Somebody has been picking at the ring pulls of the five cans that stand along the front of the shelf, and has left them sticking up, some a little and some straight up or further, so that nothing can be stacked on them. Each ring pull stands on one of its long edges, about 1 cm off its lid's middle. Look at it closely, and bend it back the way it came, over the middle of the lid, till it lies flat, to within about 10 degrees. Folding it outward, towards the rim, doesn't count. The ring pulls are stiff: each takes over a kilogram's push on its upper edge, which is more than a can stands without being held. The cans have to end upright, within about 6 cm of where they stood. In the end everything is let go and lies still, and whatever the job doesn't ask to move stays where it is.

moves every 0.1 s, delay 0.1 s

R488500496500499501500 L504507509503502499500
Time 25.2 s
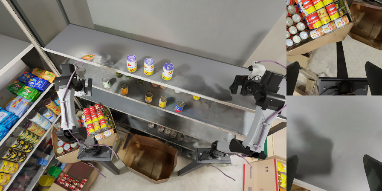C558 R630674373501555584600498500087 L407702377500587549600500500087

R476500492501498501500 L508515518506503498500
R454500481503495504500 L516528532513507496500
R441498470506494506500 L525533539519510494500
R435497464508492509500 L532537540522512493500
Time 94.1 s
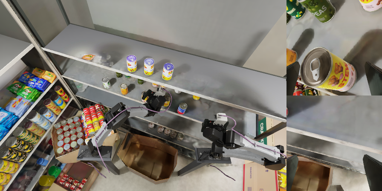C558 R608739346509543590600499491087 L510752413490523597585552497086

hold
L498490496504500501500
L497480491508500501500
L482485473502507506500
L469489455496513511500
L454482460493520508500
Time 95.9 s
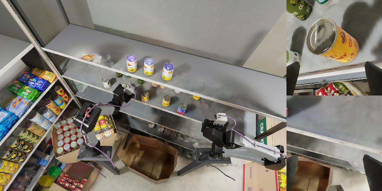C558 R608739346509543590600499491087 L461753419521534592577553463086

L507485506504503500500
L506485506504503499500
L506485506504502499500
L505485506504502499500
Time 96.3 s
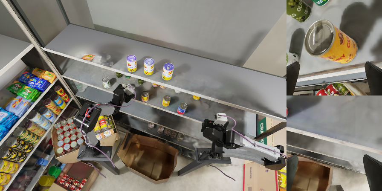C558 R608739346509543590600499491087 L461753419521534591576553462086

L505485507504502499500
L505485507504502499500
L505485506504502499500
L505485506504502500500
L505485507504502500500
L505485507504502499500
L505485507504502499500
L505484506504502499500
L505485506504501499500
L504484507504501499500
L504484506504501500500
L504484507504501500500
L504484507504501499500
L504484506504501499500
L504485506504501500500
L504485506504501500500
L504485506504501500500
L504485506504501499500
L505487510504502499500
L505488514504502499500
L506489519504502500500
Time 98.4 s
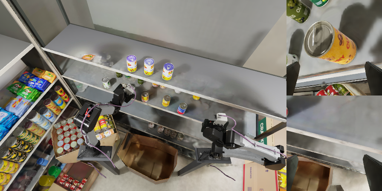C558 R608739346509543590600499491087 L461753421522534591576552462086

L507489522504503500500
L507488524504503499500
L507488524504504499500
L507488521505504499500
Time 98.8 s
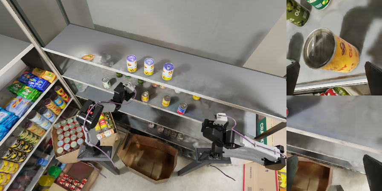C558 R608739346509543590600499491087 L461755426522535591576552461086

L508488518505504499500
L507487514504503500500
L507486512504503500500
L506484510504503500500
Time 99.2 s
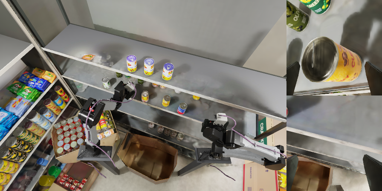C558 R608739346509543590600499491087 L462755429524534591576552461086

L505486507503502500500
L504487506503502500500
L504487506503502500500
L504487506503502500500
L504487506503502500500
L504487506503502500500
L504487506503502500500
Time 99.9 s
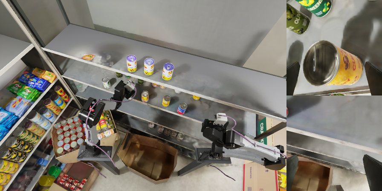C558 R608739346509543590600499491087 L463754430525533591576552461086

L503490505503501500500
L502494502
L501496501
L501496501
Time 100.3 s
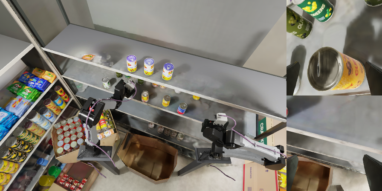C558 R608739346509543590600499491087 L463753431525531591575553461086

L501496501
L501496501
L501496501
L501496501
L501497501
L501497500
L500497500
L500498500
L500497500
L500498500
L500498500
L500498500
L500498500
L500498500500500500467
L500498500500500500467
L501498500501500500481
L501498500
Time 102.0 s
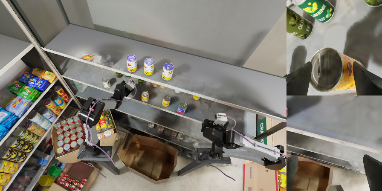C558 R608739346509543590600499491087 L463753431525531591575553461054

L500498500
L500498500
L500498500500500500460
L500498500500500500460
L500498500500500499472
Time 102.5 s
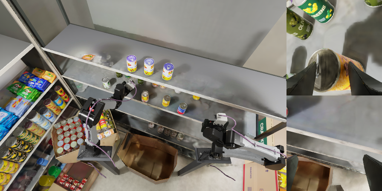C558 R608739346509543590600499491087 L463753431526531591575554461041

L500498500500500499472
L500498500500500499472
L500498500500500499540
L500498500500500499540
